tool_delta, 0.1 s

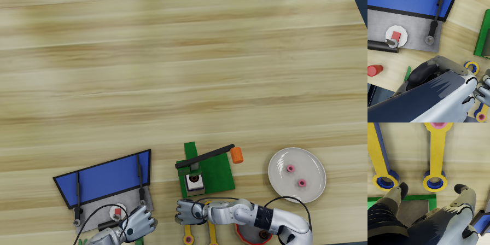R -5 979 150, -4 95 31, -99 -1 -11, 57, tips 17 60 138, 18 132 135, -1 78 86, -15 79 84, -29 84 78. L -134 894 114, -6 96 28, 91 -6 42, 28, tips -6 79 133, -8 120 132, 4 82 83, 18 84 81, 32 88 73. Camera 1030, -2 90 43, 100 2 0

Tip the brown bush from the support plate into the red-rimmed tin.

R467492476498473499505t500500500i500500500 L500500500500500500504i500500500
